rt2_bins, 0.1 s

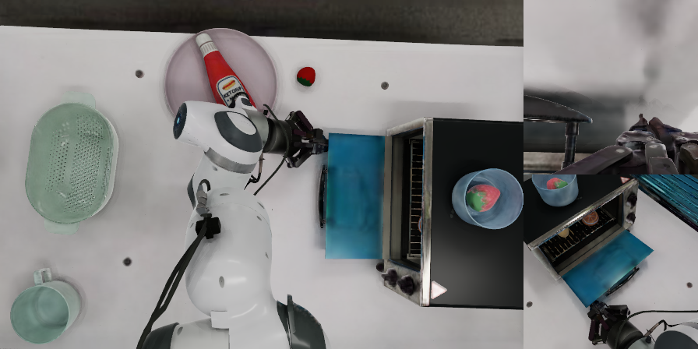R 610 -161 25, -1 -79 -61, 100 -1 -1, 0. Camera 499 29 1055, 4 -3 -100, 2 -100 3

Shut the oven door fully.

0 128 128 128 128 128 128 254
